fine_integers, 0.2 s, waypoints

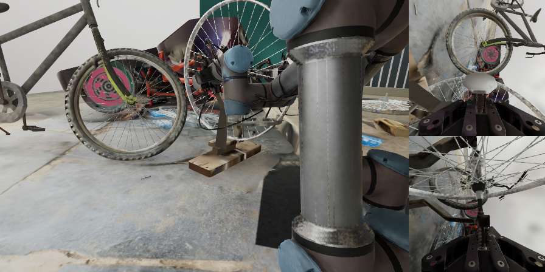R 556 -478 429, 100 -9 -4, 3 -8 100, 17. L 627 -195 417, 74 -62 -26, 36 4 93, 17. Camera 94 660 501, 51 -81 -30, -84 -54 0
55563,-47848,42854,13363,11248,11837,1747,62715,-19465,41710,15639,10019,4238,1695

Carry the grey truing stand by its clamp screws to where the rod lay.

55474,-46794,45052,13236,11246,11776,20,62645,-18354,44518,15443,9915,4292,23
